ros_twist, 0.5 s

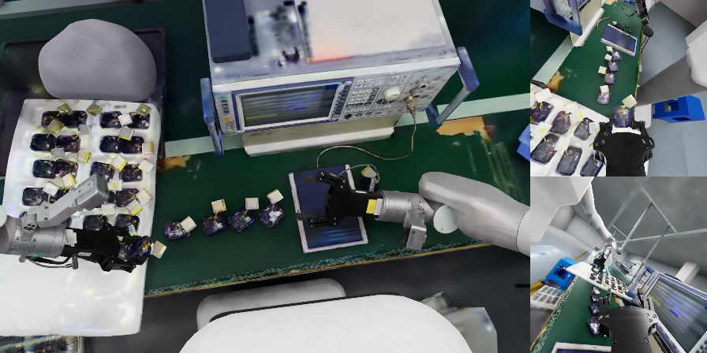R 306 -78 169, 17 96 23, 77 -28 57, 63. L 279 251 92, -9 -69 -71, -92 -22 33, 39. Camera 117 28 861, 33 -5 -94, -15 -99 0

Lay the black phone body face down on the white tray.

right_twist: {linear: {x: 0.002, y: -0.003, z: 0.001}, angular: {x: 0.00, y: 0.00, z: 0.00}}
right_gripper: {position: 0.064}
left_twist: {linear: {x: -0.100, y: 0.168, z: -0.073}, angular: {x: 0.79, y: -0.46, z: -0.25}}
left_gripper: {position: 0.028}
